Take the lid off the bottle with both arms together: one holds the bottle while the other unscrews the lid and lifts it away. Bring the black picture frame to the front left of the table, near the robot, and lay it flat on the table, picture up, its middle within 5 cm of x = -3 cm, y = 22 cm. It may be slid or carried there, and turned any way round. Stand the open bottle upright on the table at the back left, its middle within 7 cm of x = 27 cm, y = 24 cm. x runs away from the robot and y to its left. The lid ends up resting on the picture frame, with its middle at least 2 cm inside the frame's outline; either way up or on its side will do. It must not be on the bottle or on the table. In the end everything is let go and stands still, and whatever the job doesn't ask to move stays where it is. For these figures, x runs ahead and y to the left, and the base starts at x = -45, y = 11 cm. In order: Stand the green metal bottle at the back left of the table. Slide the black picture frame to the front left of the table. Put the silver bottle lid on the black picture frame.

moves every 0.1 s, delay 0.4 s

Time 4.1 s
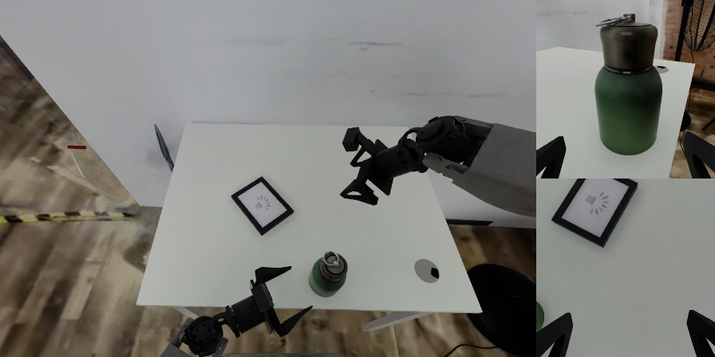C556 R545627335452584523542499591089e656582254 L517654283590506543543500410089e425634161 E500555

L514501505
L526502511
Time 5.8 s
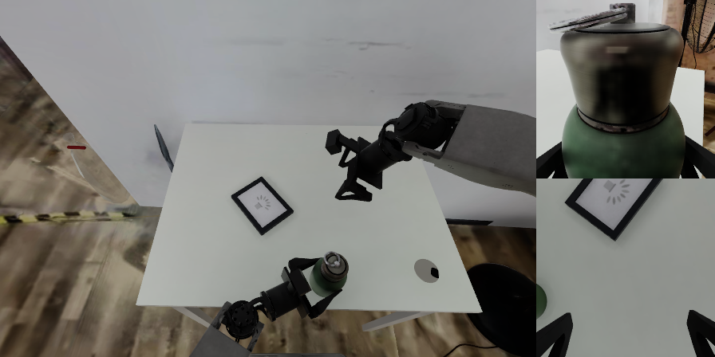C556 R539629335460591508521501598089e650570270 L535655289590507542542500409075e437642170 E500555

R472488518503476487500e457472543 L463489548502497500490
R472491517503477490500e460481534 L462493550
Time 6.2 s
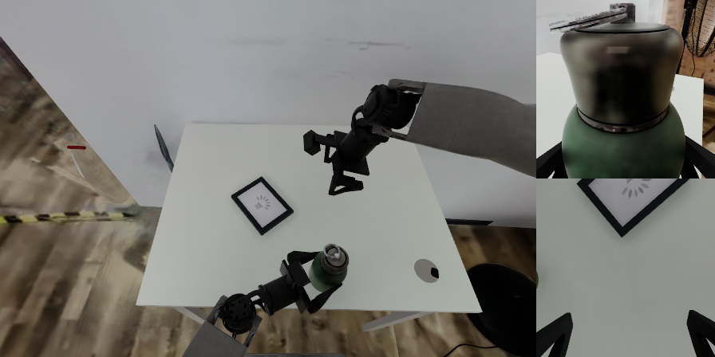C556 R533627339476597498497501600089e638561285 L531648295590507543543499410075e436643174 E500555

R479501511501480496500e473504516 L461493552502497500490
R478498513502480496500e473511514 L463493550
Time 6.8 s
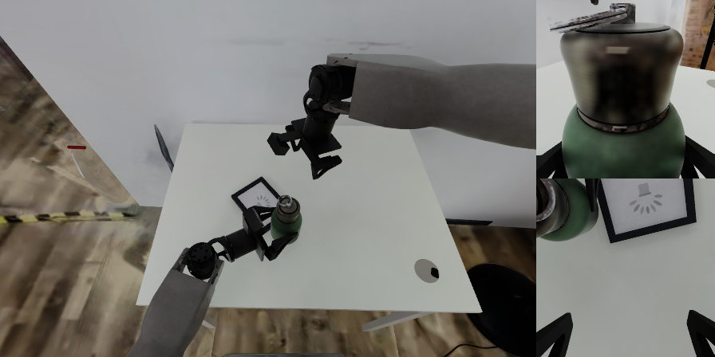C556 R519623349490599497454498589089e620556300 L509648324588507546546499411075e431646194 E500555

R475501511503480498500 L460492553502497500490
R478506508502480497500 L460491553502497499490
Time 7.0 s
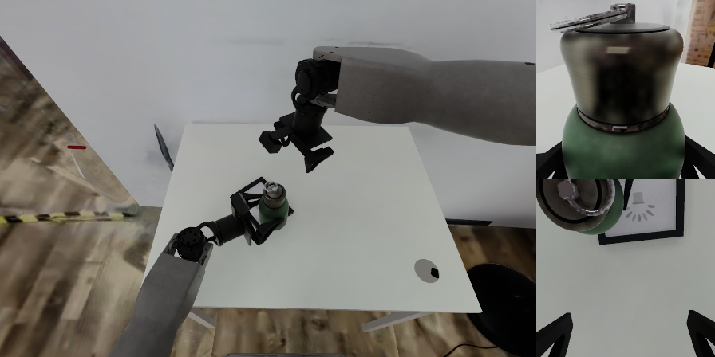C556 R515625349492600495441499581089e614558302 L501648334588507547548498412075e429647202 E500555

R479510508502481497500 L460490553502498499490
R480513509502482498500e476514505 L460490553
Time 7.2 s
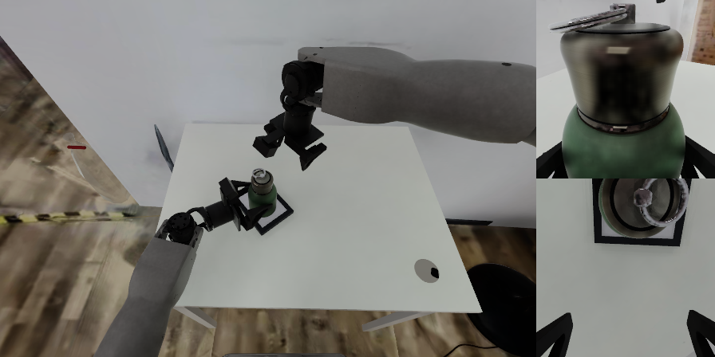C556 R510623353494600498430497572089e609559304 L494648344587507548548498413075e428646210 E500555

R484531508502485499500e479528501 L460490553502498500490
R487551502500488500500 L459489553502497500490
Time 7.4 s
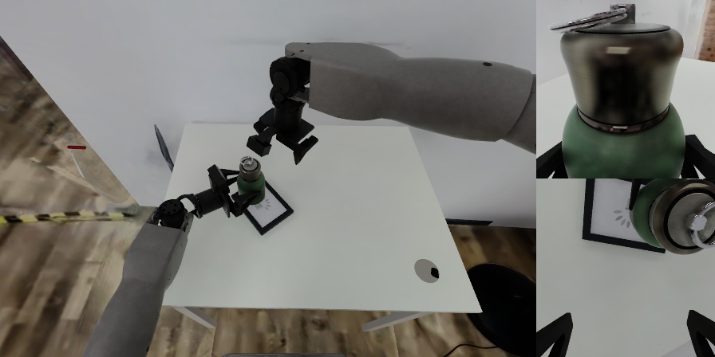C556 R506625354497600499421498561089e604560306 L486648353586507550550498413075e426645219 E500555

R494563497498490498500 L468488542502497499490
R495557497498491498500e484538493 L477489531502498499490
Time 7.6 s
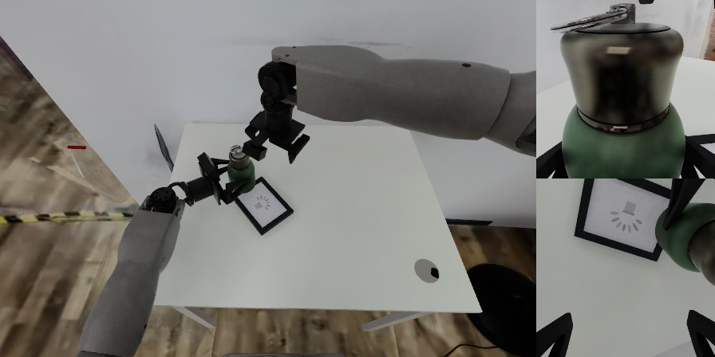C556 R502626357499600501414499550089e600563307 L479649363586507550550498413075e425644227 E500555

R493534501499494500500e488532493 L490491515
R494521500499496501500 L497494506
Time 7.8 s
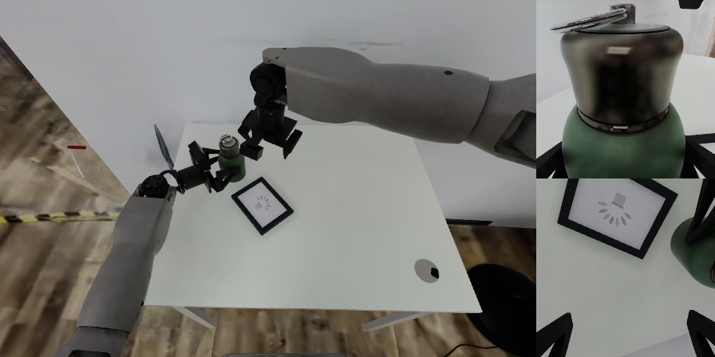C556 R499634359498600503410497543089e596568307 L471648373586508551551498414075e424641236 E500555

R499512498 L500494501
R500503500 L500494501
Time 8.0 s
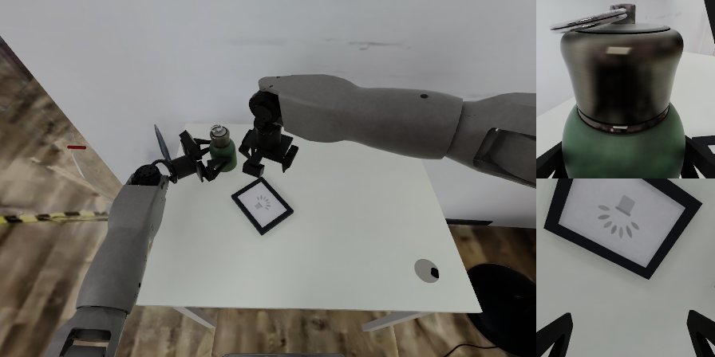C556 R499646358500600501407500537089e593575306 L466647379585507553553499415075e424639241 E500555

L500495501
R500499501 L500496501
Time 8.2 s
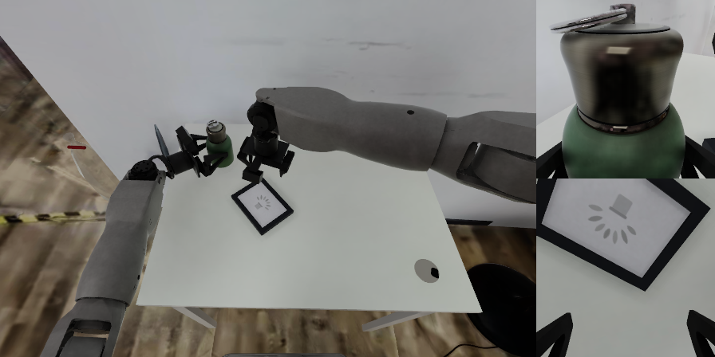C556 R498651358499600501406499535089e592579305 L465647380584507553553499415075e424639243 E500555

R500498501 L500496501
R499498501 L500497500
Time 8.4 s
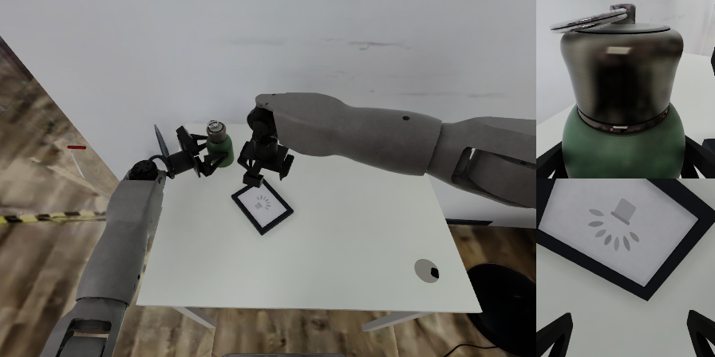C556 R498652358500600500406500534089e591581305 L466647380585507553553499415075e424639243 E500555

hold
hold
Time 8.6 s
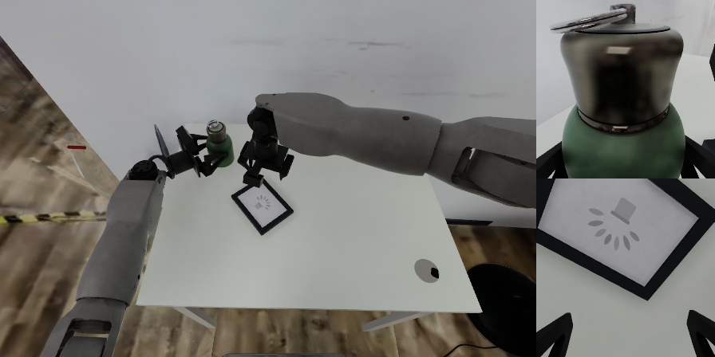C556 R498652358500600500406500535089e591580305 L466647380585507553553499415075e424639243 E500555

hold
hold
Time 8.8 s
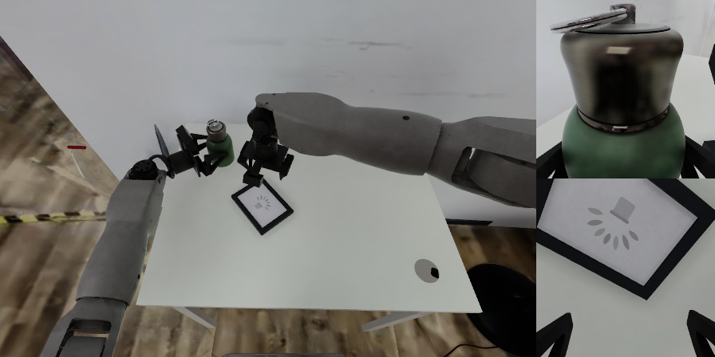C556 R498652358499600501406499534089e591580305 L466646380585506553553499415075e424639243 E500555

hold
hold
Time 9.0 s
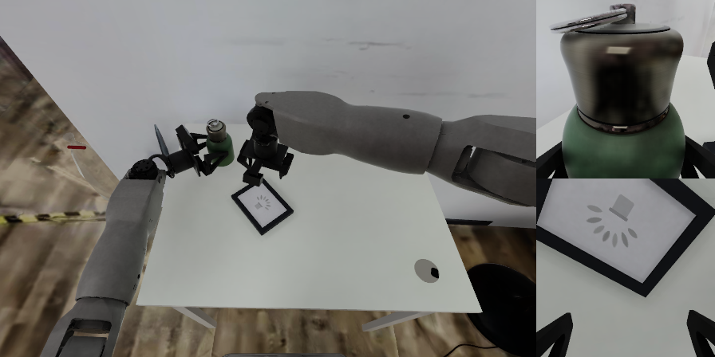C556 R497651359499600501406499534089e591580305 L466646380585506553553499415075e424639243 E500555

hold
R500508501
R500516502
R499530502
R499540500e489533489
R498538495e490535487
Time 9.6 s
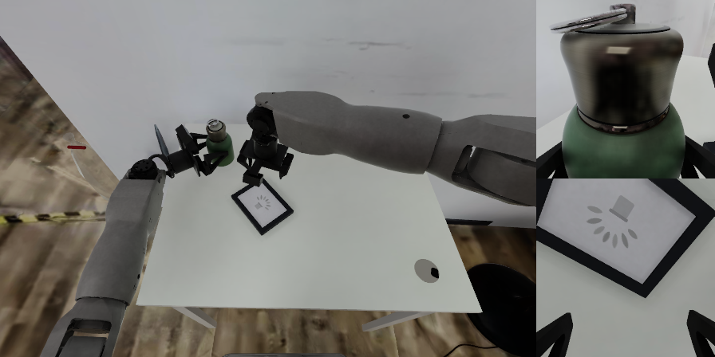C556 R497652359499600501406499534089e591580305 L466646380585506553553499415075e424639243 E500555

R497535490
R497522484 L507500501500499500490
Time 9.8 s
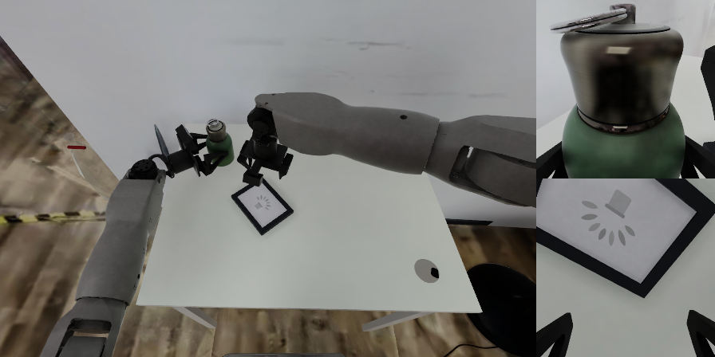C556 R497655360499600502406498534089e590582305 L466646380585506553553499415075e424639243 E500555

R496509481500502500500 L513501502500498500490
R497501472500506500500e511516490 L524501503500492500490
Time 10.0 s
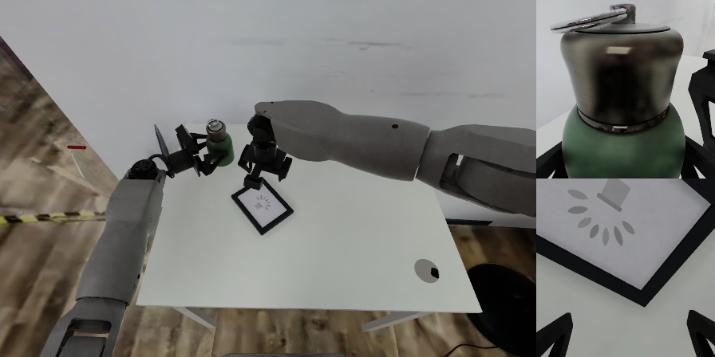C556 R497662361499600502406498534089e588587303 L466646380585506553553499415075e424639243 E500555

R498501462500509500500e515519486 L533503503499487500490
R501506450499511500500 L539505500500486499490
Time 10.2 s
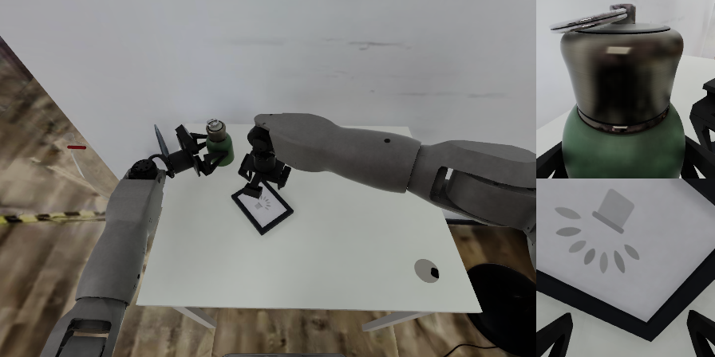C556 R497669358500600500406500534089e587591301 L466645381585506553553500415075e424639243 E500555

R503508444498512500500 L538512498499487499490
R502506449498511500500 L529520498499491499490
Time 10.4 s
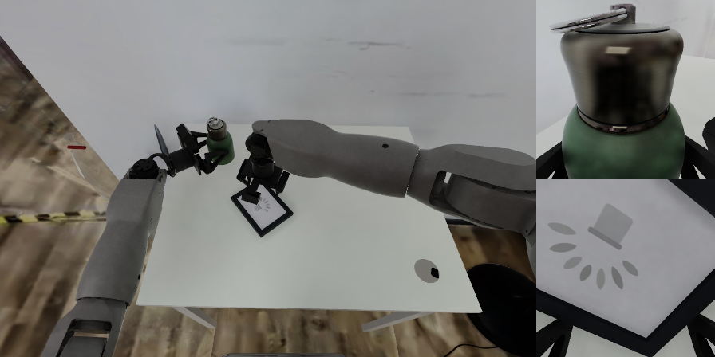C556 R495667354500600502407499537089e588593300 L467644383581507558559501419075e426640242 E500555

R501504455499509500500 L523524498499496499490
R503498473500506500500 L513524500
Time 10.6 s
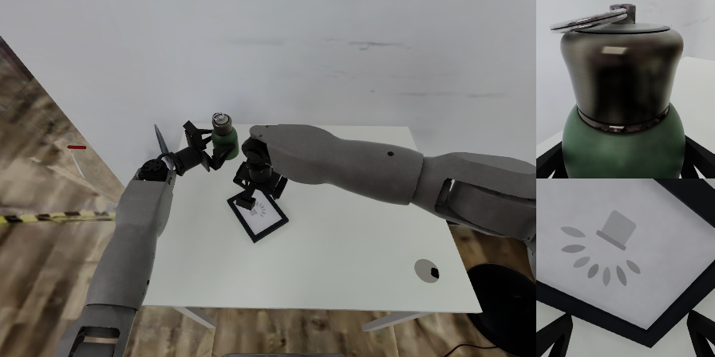C556 R494667346499600502410498544089e591596298 L474643384574506567567502426075e431642239 E500555

R505494487500503500500 L506521502
R507480503500503499500 L504516501
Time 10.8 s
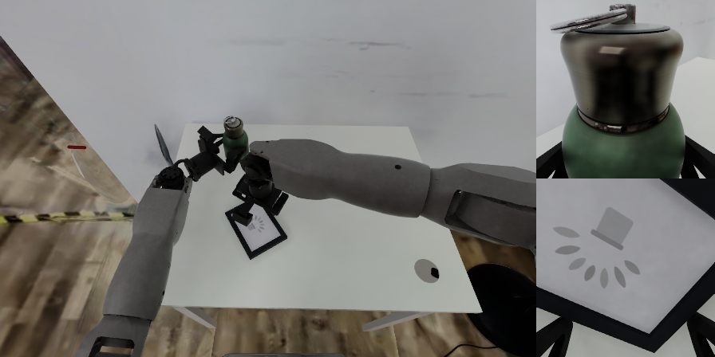C556 R494668335499600501414499552089e594599295 L480648383570506572572500430075e436645236 E500555

R509466512500503499500 L503510501
R506453526501508500500 L503506501
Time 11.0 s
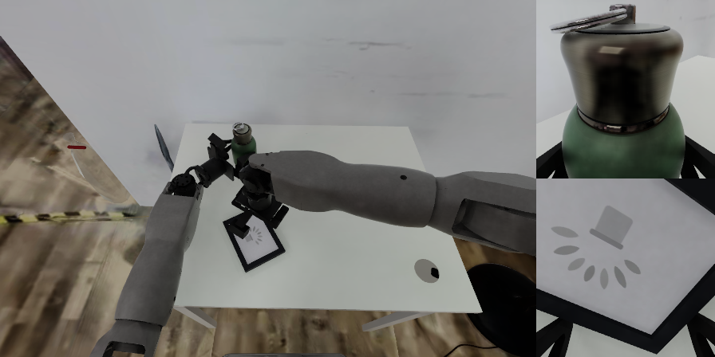C556 R494668328499600501417498555089e596600294 L483652383569506572572500431075e439646235 E500555

R503448534502513501500 L503505501
R502450538501518501500e497466518 L503504500
